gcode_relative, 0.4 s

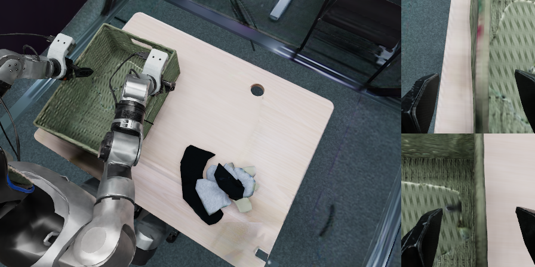R 416 51 86, 60 7 -80, 11 -99 0, 64. L 329 300 86, 57 4 -82, 10 -100 2, 63. Camera 123 -249 762, 28 16 -94, 49 -87 0

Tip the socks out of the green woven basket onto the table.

T1 G91 G1 X3.3 Y-1.4 Z16.5 A0.2 B-2.1 C-0.3 S63.8
T2 G91 G1 X-5.9 Y-0.1 Z16.2 A1.1 B-3.9 C0.0 S64.4
